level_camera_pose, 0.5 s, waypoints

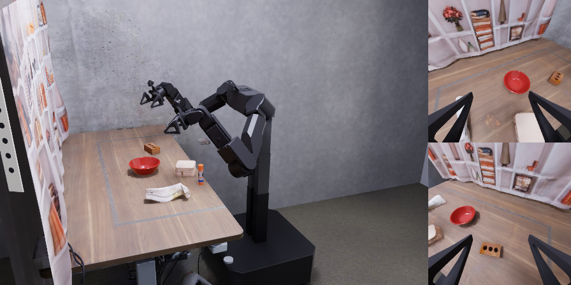R -393 549 2153, -60 47 -64, -73 0 68, 99. L -214 548 1698, -88 46 8, 9 0 100, 99. Base. Camera 829, 0 34 94, 100 0 0
R402637788440547436427500568099 L446637675412546508509500600099 B500500500

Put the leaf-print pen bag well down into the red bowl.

R402637788440547435427500568099 L447638674412547508510500600099 B504498500
